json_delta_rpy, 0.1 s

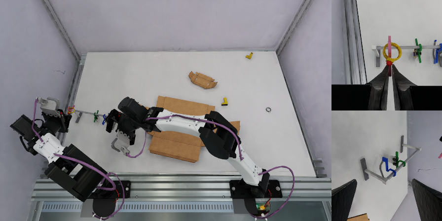R 246 277 106, -4 80 -59, 16 59 79, 85. L 274 466 147, 91 -19 -36, -21 -98 -2, 4. Camera -167 21 946, 50 4 -87, 0 -100 -4

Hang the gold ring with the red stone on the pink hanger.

{"right": {"position": {"x": -0.3, "y": -0.1, "z": 0.4}, "rotation": {"roll": -0.2, "pitch": 0.1, "yaw": 0.0}, "grip": 1.00}, "left": {"position": {"x": 0.3, "y": 0.2, "z": -14.0}, "rotation": {"roll": -0.2, "pitch": 0.1, "yaw": -0.1}, "grip": 0.00}}
